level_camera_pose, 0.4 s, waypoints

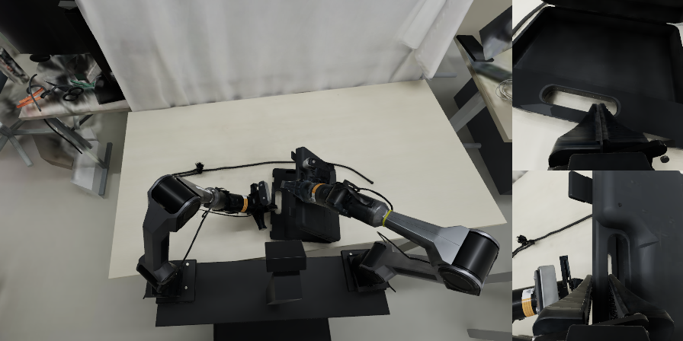R 117 774 333, -33 82 47, 90 42 -8, 16. L 49 916 319, 75 65 13, 19 -3 -98, 0. Camera 956, -1 89 45, 100 1 0
R529693333467582547590542492016 L512729330575565513519497402000

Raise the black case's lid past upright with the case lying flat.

R530696334469583546590541486000 L507725328574567512520496402000
